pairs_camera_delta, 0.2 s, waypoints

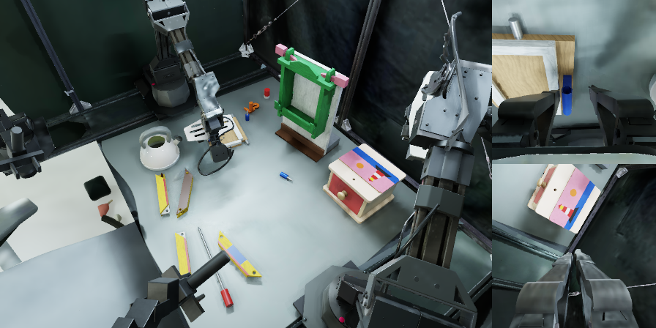R 308 -54 618, 17 25 95, 31 -93 19, 0. L -128 -93 1076, -18 22 96, -92 31 -24, 31. Camera 794, -1 -65 -76

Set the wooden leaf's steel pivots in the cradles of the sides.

R: position x=+0 y=+0 z=+0 rotation rx=+0.0 ry=+0.0 rz=+0.1 | L: position x=+1 y=-2 z=+0 rotation rx=+0.0 ry=+0.2 rz=-0.1 grip=+1
